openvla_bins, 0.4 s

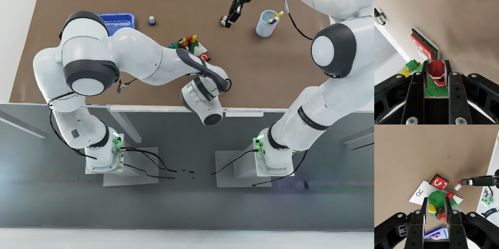R 176 -438 995, -34 54 77, -14 78 -60, 29. L 62 -245 1090, -10 -68 73, -54 65 53, 25. Camera 1001, 1 -31 -95

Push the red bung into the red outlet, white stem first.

128 128 128 128 128 128 83 128 128 128 128 128 128 0
